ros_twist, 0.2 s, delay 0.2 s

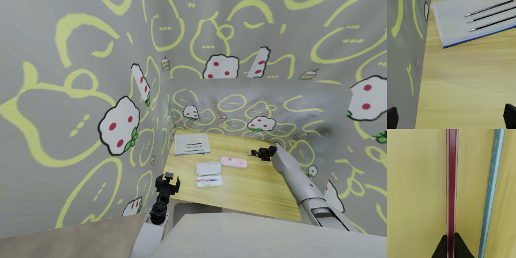R 495 -522 21, 19 -3 -98, 97 -15 20, 6. L 309 194 193, 80 -6 -59, -18 -97 -15, 89. Base. Camera 160 62 910, 58 -2 -82, -2 -100 1

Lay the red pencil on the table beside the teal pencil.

right_twist: {linear: {x: -0.001, y: -0.002, z: -0.004}, angular: {x: -0.01, y: 0.01, z: 0.00}}
right_gripper: {position: 0.001}
left_twist: {linear: {x: 0.000, y: 0.000, z: 0.000}, angular: {x: 0.00, y: 0.00, z: 0.00}}
left_gripper: {position: 0.089}
cmd_vel: {linear: {x: 0.000, y: 0.000}, angular: {z: 0.00}}
